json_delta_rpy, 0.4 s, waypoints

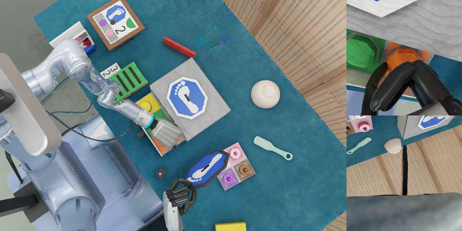R 323 -230 304, 89 26 -37, -10 91 40, 5, tips -17 93 108, -39 100 139, -39 76 93, -50 75 74, -64 75 60. L 348 -49 45, -18 -4 -98, 30 -96 -1, 56, tips 14 87 131, 34 130 151, 30 71 85, 43 79 70, 57 75 56. Camera 304 -154 1217, 10 14 -99, 82 -58 0

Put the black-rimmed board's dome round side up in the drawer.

{"right": {"position": {"x": 0.0, "y": 0.0, "z": 0.1}, "grip": 0.00, "thumb": {"thumb_x": 0.0, "thumb_y": 0.0, "thumb_z": 0.1}, "index": {"index_x": -0.1, "index_y": 0.6, "index_z": 0.4}, "middle": {"middle_x": 0.0, "middle_y": 0.0, "middle_z": -0.1}}, "left": {"position": {"x": 0.3, "y": -0.2, "z": -3.4}, "rotation": {"roll": 0.0, "pitch": 0.1, "yaw": 0.0}, "grip": 0.35, "thumb": {"thumb_x": 0.1, "thumb_y": -0.4, "thumb_z": 0.5}}}
